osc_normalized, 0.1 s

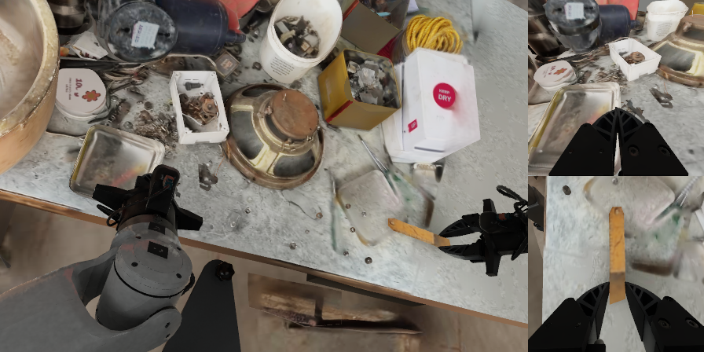R 258 -543 17, 11 32 -94, 94 -35 -1, 23. L 389 40 23, 72 -24 -65, -33 -95 -2, 2. Camera 148 199 692, 31 -44 -84, -14 -90 41

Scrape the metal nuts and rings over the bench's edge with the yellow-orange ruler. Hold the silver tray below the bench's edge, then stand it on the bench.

[0.005, 0.019, 0.017, 0.000, -0.004, -0.014, 1.00, -0.008, 0.003, 0.037, 0.014, -0.005, -0.015, 1.00]
